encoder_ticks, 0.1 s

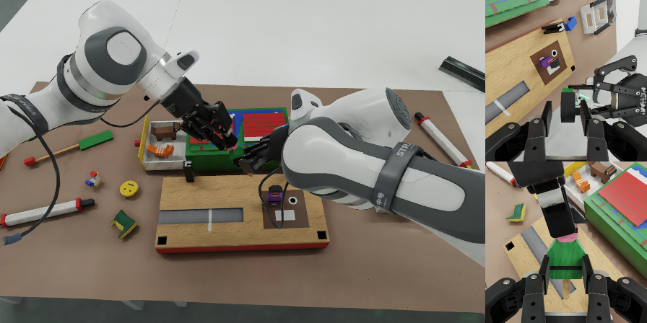R joints 32 -19 9 -140 53 153 -53, 404 3 262, 24 66 -71, 84 -51 -19, 36. L joints -1 -7 -25 -116 -49 105 14, 427 42 286, -24 -65 -72, -25 -67 70, 38. Camera -2 -10 827, 57 2 -82, 4 -100 0
2408,1834,2154,460,2651,3789,1444,36,2034,1972,1764,726,1490,3248,2211,38

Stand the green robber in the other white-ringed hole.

2408,1834,2154,460,2651,3789,1444,0,2030,1983,1760,733,1490,3253,2210,38
